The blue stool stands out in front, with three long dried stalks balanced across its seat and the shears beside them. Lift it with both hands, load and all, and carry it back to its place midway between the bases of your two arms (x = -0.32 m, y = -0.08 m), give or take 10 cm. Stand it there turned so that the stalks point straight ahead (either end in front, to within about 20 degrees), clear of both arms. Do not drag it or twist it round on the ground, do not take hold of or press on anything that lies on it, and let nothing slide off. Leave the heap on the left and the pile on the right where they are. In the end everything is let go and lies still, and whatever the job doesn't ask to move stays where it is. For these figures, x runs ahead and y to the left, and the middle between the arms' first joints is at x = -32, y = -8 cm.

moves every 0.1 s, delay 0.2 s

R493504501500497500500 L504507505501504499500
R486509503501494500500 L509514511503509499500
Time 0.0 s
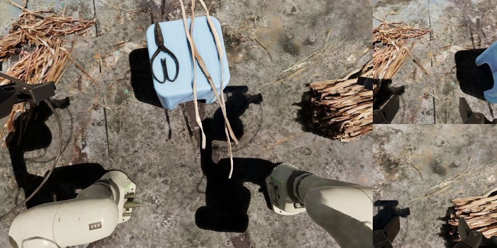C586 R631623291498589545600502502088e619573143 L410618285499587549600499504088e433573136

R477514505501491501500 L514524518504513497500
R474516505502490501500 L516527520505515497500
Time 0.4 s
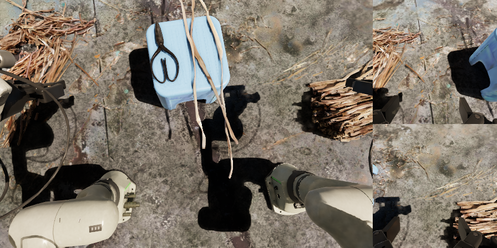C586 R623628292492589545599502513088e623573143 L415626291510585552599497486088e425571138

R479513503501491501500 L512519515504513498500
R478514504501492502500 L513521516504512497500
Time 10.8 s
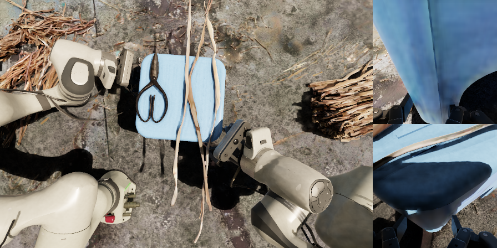C586 R526664249456583536564501577071e635554172 L477692307582556486477510403055e360597232

R501496485501503500500 L504495478500502500490
R501499481501504500500 L506497475500503500490
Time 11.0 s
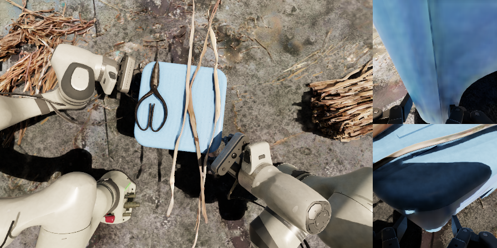C586 R526663242457582537565500576071e637558164 L478690300582555484475510404055e359596230

R501497469501504500500 L507497465500503500490
R502496483503503500500 L505495476
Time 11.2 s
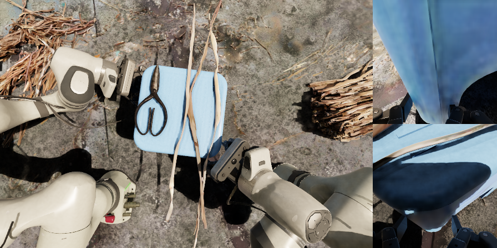C586 R525663238457583536567501575071e641564157 L479691297581556483473510404055e358595228

R504499485 L505498477500501499490
R505502481501503500500 L507500475500502500490
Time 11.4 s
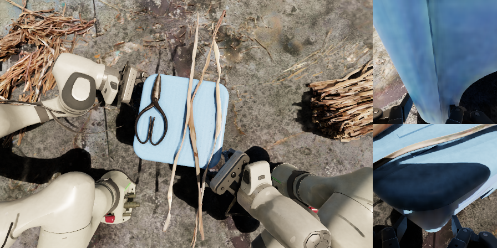C586 R525663230458582538568500574071e646571151 L480690290581555482472510405055e358594225

R506502470501503500500 L510501464
R506500484502503500500 L507499475
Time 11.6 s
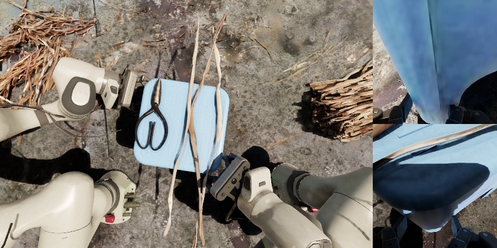C586 R526663226459583538568501573071e651577148 L481691287581556481471510405055e357594224

R507502487 L507500477500501500490
R509504484 L509502475
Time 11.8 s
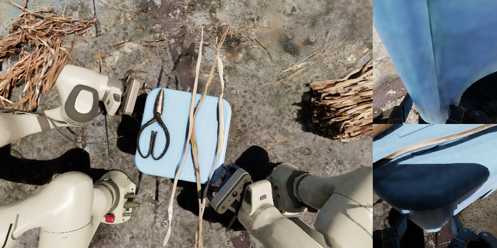C586 R527664219459582539569501573071e657584146 L482691280581555481470510405055e357593222

R512504472e537561490 L513504463
R510502486503502501500e528549493 L509502475
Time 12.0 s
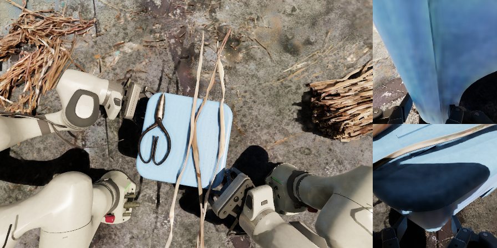C586 R528665215460583537569501572071e661590145 L483692276580556479469510405055e357593221

R510503489502502501500 L509502478
R512505486 L511504475
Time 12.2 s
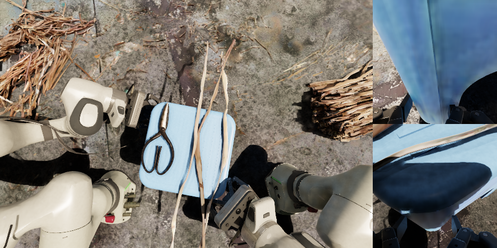C586 R530665208459582539569500572071e667599144 L486692269581555480469510405055e357592221

R516506475e532550515 L516506464
R512502488503502501500 L511503477
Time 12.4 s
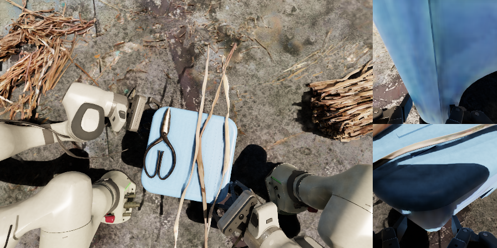C586 R531667204460583537569501572070e673608146 L487693266580556479469510405055e357592221

R512506492 L511506481
R513510490 L513511479
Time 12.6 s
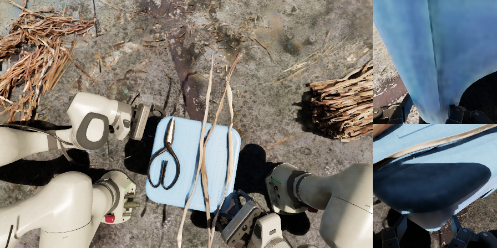C586 R535667198458582539569500572071e678615149 L490694259581555480469510405055e357591221

R517513479e524537526 L519514469
R513507491503502502500e519529522 L513508480
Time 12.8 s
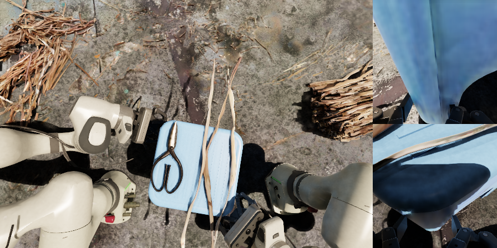C586 R537670194460583538569500572070e682619153 L492696256581556479469510405054e359592225

R513505495 L512506484
R512506494 L512507483
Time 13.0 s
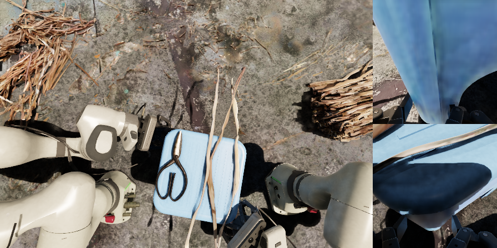C586 R540672189459582539569500572070e686624158 L496698250581556479469510405054e360593229

R515508487 L516509477
R514504492e513485525 L515505482
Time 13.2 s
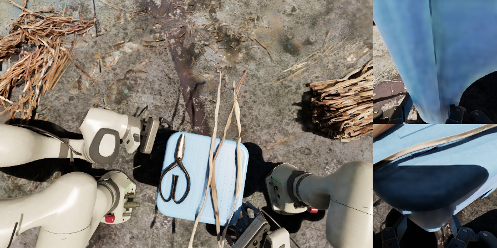C586 R543674185459583539569501572070e690627164 L498700246580556479469510405054e363594235

R511500499e509478520 L511502488
R507499501 L508501491
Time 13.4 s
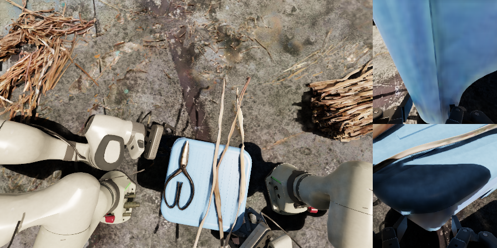C586 R545674182458582539569500572070e692625167 L501701243580556479469510405054e364596238

R504499505 L505501494
R501502508e500502500 L502504498
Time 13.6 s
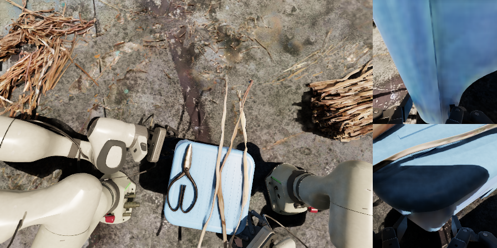C586 R547675180459583539569501572070e694622171 L502701241581556479469509405054e365597242

R499505510e499502498 L500506499
R499505509 L500505499
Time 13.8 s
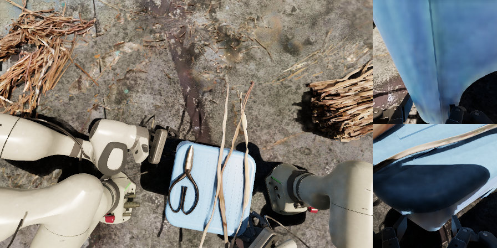C586 R548675180459582539569500572070e694621172 L503702241580556480469509405054e366598243

R499504508 L501504499
R499504508 L501504499
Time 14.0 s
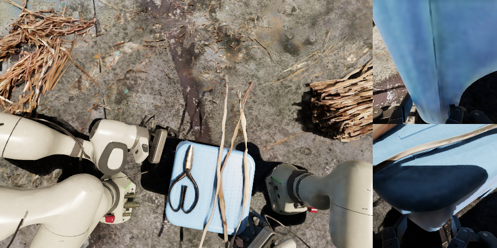C586 R548676180459582539569500572070e694621172 L503703241581556480470509405054e367598244

R500504508 L501504499
R500503508 L501504499
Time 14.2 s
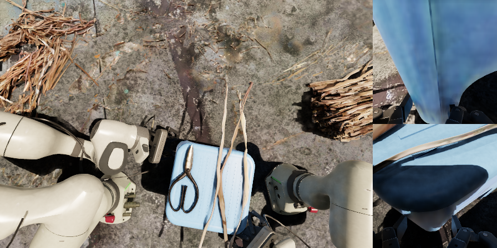C586 R548677180459582539569500572070e694621172 L503704241580556480469509405054e367599245

R500502507 L501503499
R501502506 L500502499
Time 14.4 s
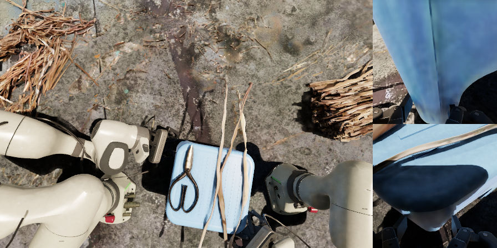C586 R548678180459582539569500572070e694621172 L503705241580556479469509405054e367600246

R501501507
R500500507
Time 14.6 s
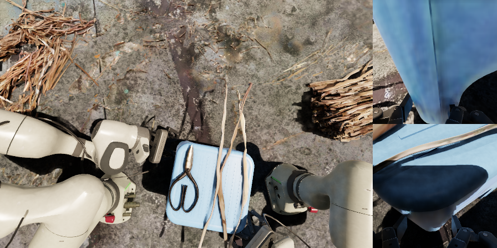C586 R548678179459582539569500572070e694621172 L503705241581556479469509405054e367600246

R500499508
R500499508
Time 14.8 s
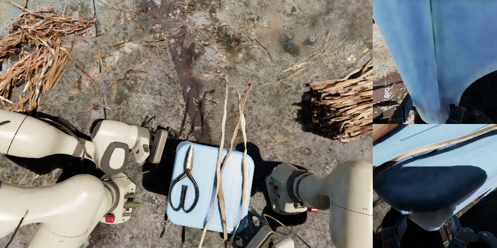C586 R548679179459582539569500572070e694621172 L503705241580556479469509405054e367600246

R500499508
R499499507
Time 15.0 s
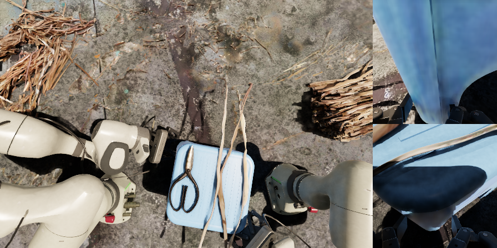C586 R548679179459582539570500572070e694621172 L503705241581556480470510405054e367600246

R499499505 L501500498
R499499505 L501500498
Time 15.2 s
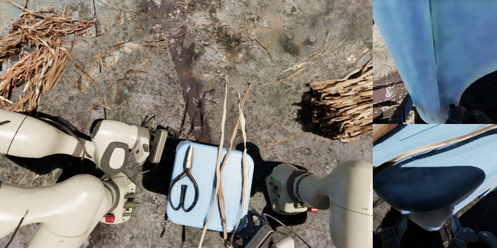C586 R548679180459582540570500572070e694621172 L503706241581556480470510405054e367601246

R499499505 L501500498
R499499505 L500499497
R500499504 L501499497
R500499504 L501499497
R500499505 L501499497
R500499504 L501499497
R500500505 L501499497
R500500504 L501499497
R501500503500500500509 L500500498500501499514
R503501502500500500509 L500501500500501499508
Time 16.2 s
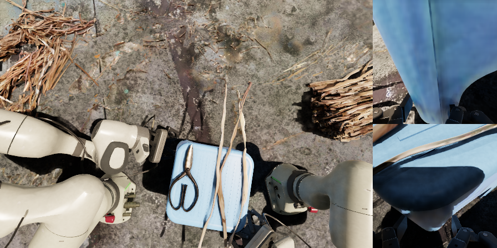C586 R548679180459582540570500571070e694621172 L503706241581556480470510405054e367601246

R503501501501500500515e502502505 L500501500500501500525
R503500497500500500508e502490506 L499501505499498500516
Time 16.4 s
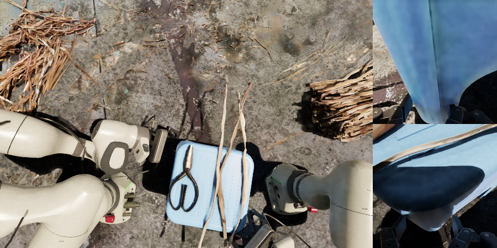C586 R548679181460582540570500571080e694624173 L503706240581555478467511406063e367601246

R505501493499500500506 L497500505500498501523
R506499491 L494500506500498501514
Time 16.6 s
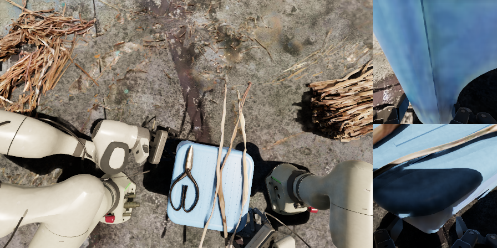C586 R549679181459581541570499571088e695624173 L503705240581555478467511406074e367602246

R512496486e507492521 L483493509500498501507
R519494480e508486528 L473487512
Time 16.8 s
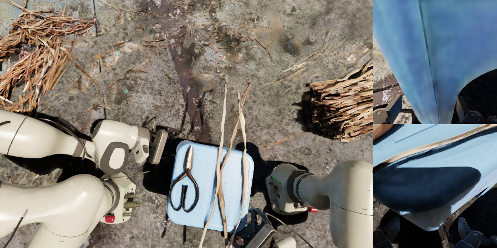C586 R550679180459582541570500571088e695622175 L503705240581555478467511406088e366601245

R521493478 L467483514
R517493482 L471483512
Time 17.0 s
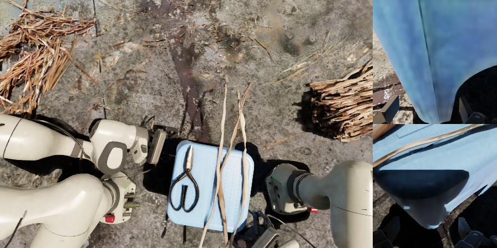C586 R553677177459581541570500571088e697621181 L499703241581555478467511406088e361599236

R511494487e502493513 L480487511
R509495488e500486508 L485490511
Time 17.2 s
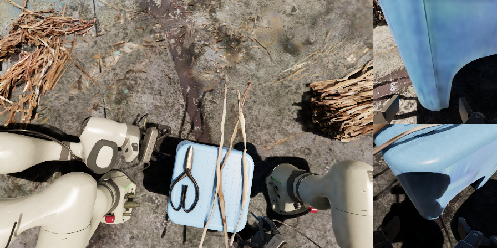C586 R557676174459581541570500571088e698620185 L492699243581555479468512406088e355598221

R507498491 L491495509
R506497492 L492495508
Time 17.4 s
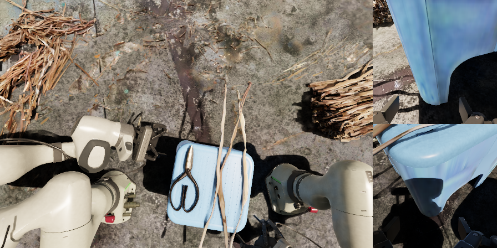C586 R558675172459581541570500571088e698618188 L489697243581555479467512406088e351600212

R505497493 L493495507
R506497492e500491506 L491494509
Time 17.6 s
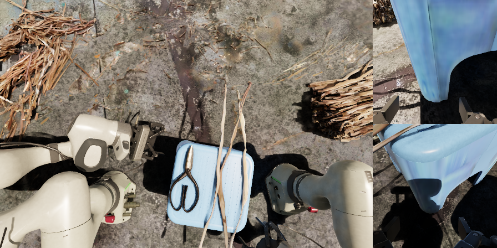C586 R559674171459581541570500571088e699617189 L488696244581555479467512406088e350601207

R506497493e499487506 L490496508499497500500
R506498493 L492496507
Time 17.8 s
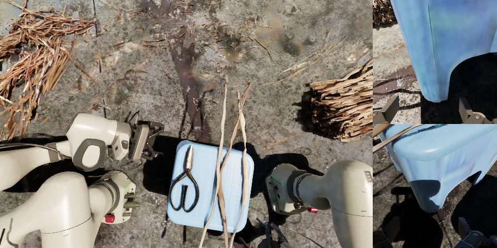C586 R560674170459581541570500571088e699616190 L487695245581555479467511406088e349603203

R505498493 L493495506
R504498494 L492495507
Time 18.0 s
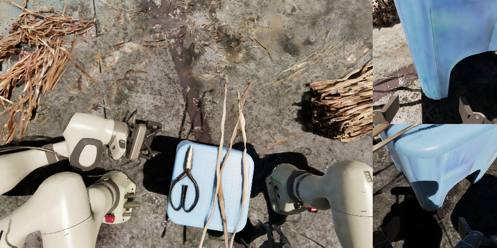C586 R561673169459582541570500571088e699614191 L486694245581555479468512406088e348604198

R504498494e499494503 L493496507e499505487
R503499495e499493502 L496499506
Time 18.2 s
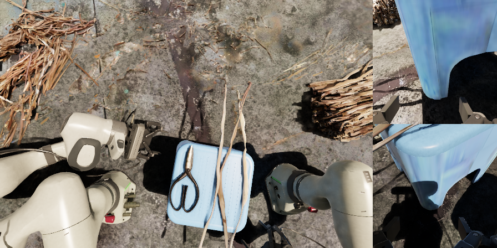C586 R561673169459581541570500571088e699614192 L485693245581555479468512406088e348606194

R502500496 L498500505
R501500497 L499500505
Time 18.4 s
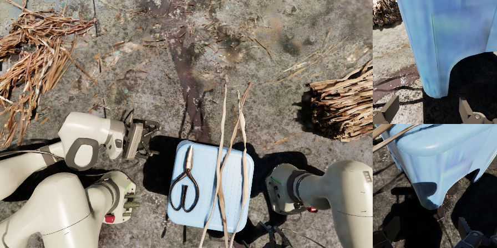C586 R562673168459581541570500571088e699613193 L484692246581555479468512406088e348607192

R501500497 L498500505
R501500497 L498501505
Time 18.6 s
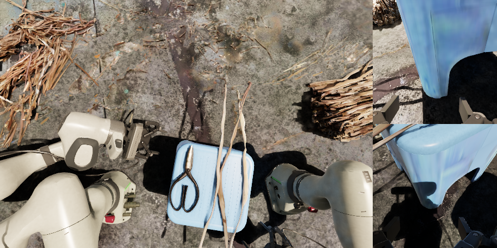C586 R562673168459581541570500571088e698612193 L484692245581555479468512406088e348607192

R501500497 L499501504e500498503
Le501497503
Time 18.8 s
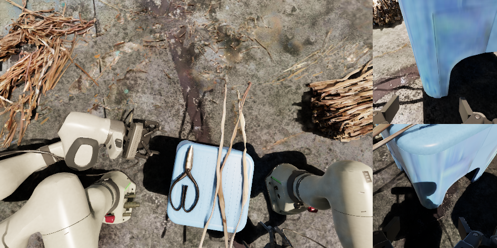C586 R562673168459581541570500571088e698612193 L484692246581555480469511406088e348607192

hold
hold
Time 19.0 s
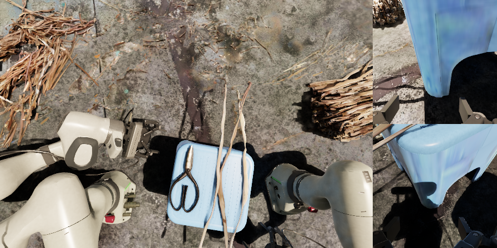C586 R562673168459582541570500571088e698612193 L484692247581555480469511405088e348607192

hold
hold
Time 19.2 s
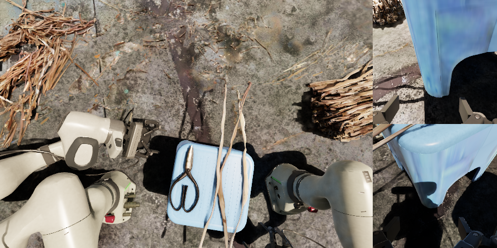C586 R562673167459582541570500571088e698612193 L484692247581555480469511405088e348607193

hold
hold
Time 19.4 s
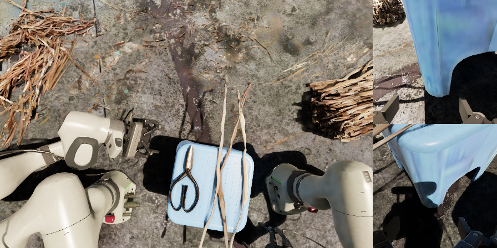C586 R562673167459582541570500571088e698612193 L484692247581555480469511405088e348607193

hold
hold
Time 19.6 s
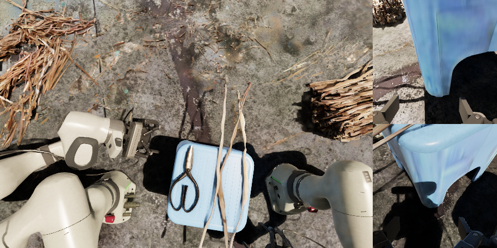C586 R562673167459582541570500571088e698612193 L484692247581555480469511405088e348607193

hold
hold
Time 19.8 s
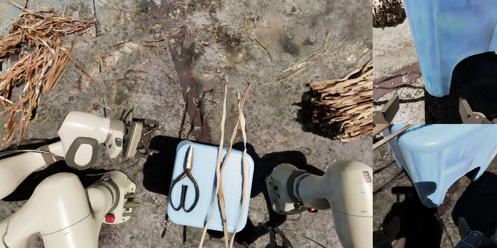C586 R562673167459582541570500571088e698612193 L484692247581555480469511405088e348607193

hold
hold
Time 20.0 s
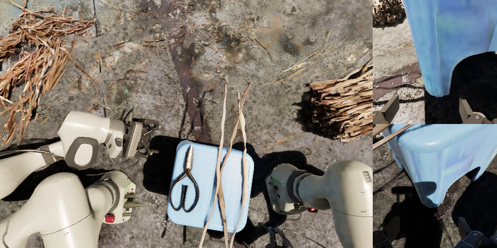C586 R562673167459582541570500571088e698612193 L484692247581555480469511405088e348607193

hold
hold
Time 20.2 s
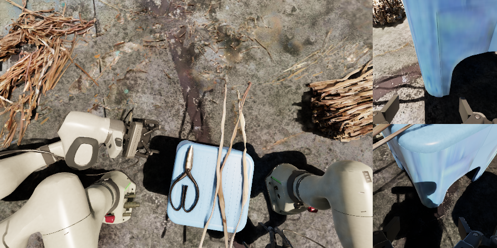C586 R562673167459582541570500571088e698612193 L484692247581555480469511405088e348607193

hold
hold
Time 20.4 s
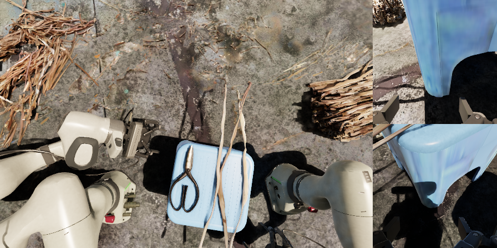C586 R562673167459582541570500571088e698612193 L484692247581555480469511405088e348607193

done
